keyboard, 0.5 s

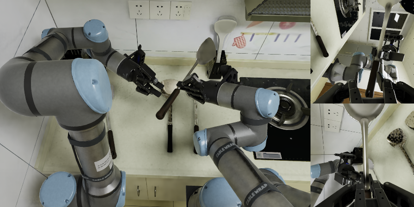R 94 705 515, -70 47 54, 43 88 -21, 14. L 16 729 511, 81 11 -57, 16 -99 5, 45. Camera 994, 0 85 53, 100 0 0

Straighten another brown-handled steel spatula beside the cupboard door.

R> a7 f73 w1 k11 q12 l27 x14 L> a61 f76 s7 i7 q11 j28
